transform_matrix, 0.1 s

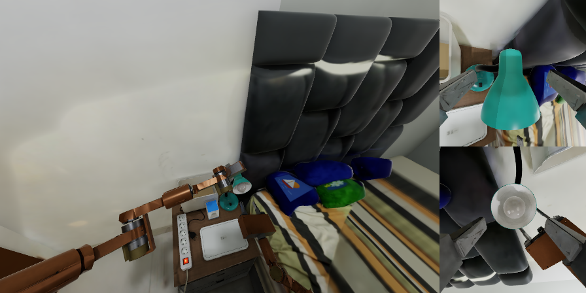R 554 -160 238, 98 20 0, -19 92 34, 69. L 703 -100 306, 57 -33 -75, 16 -85 50, 83. Base. Camera 160 2 938, 78 -2 -62, -2 -100 1
right matrix: -0.069 -0.191 0.979 0.554 0.332 0.921 0.203 -0.160 -0.941 0.339 0.000 0.238; gripper: 0.069
left matrix: 0.804 0.162 0.573 0.703 0.408 -0.851 -0.332 -0.100 0.433 0.500 -0.750 0.306; gripper: 0.083
base: 0.000 0.000 0.000

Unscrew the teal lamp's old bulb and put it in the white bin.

right matrix: -0.070 -0.192 0.979 0.556 0.331 0.921 0.204 -0.160 -0.941 0.338 -0.001 0.238; gripper: 0.070
left matrix: 0.804 0.162 0.572 0.704 0.407 -0.851 -0.332 -0.099 0.433 0.500 -0.750 0.304
